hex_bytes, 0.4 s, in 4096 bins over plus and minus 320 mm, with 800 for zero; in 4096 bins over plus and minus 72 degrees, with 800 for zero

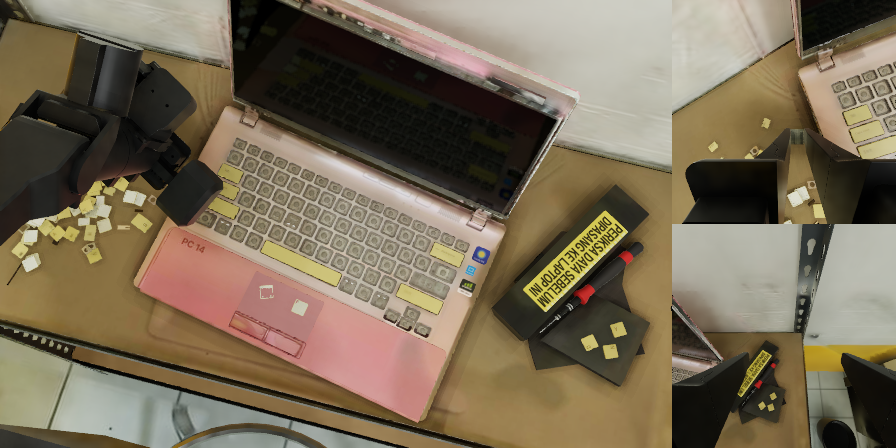R 354 614 145, 18 67 72, 97 1 -25, 85. L -182 822 337, 25 87 42, 71 13 -69, 12. Camera 877, 0 96 28, 100 0 0

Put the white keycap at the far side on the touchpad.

80080080080080080002C7F7A0E7C679A81F83EE30
